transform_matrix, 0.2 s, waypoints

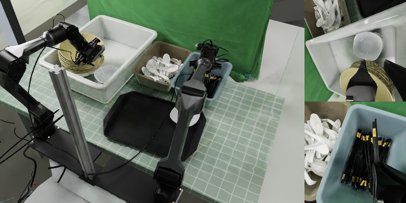R 573 -189 127, 43 18 -88, 37 -93 -1, 10. L 315 240 203, 44 -12 -89, -86 24 -46, 46. Camera -449 -484 1009, 60 34 -73, 49 -87 0
right matrix: 0.824 0.366 0.433 0.573 0.319 -0.930 0.180 -0.189 0.469 -0.011 -0.883 0.127; gripper: 0.010
left matrix: -0.271 -0.856 0.440 0.315 -0.963 0.242 -0.122 0.240 -0.002 -0.456 -0.890 0.203; gripper: 0.046

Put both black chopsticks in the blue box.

right matrix: 0.832 0.366 0.417 0.582 0.324 -0.931 0.170 -0.185 0.451 -0.006 -0.893 0.086; gripper: 0.000
left matrix: -0.272 -0.856 0.439 0.315 -0.962 0.243 -0.122 0.240 -0.002 -0.455 -0.890 0.203
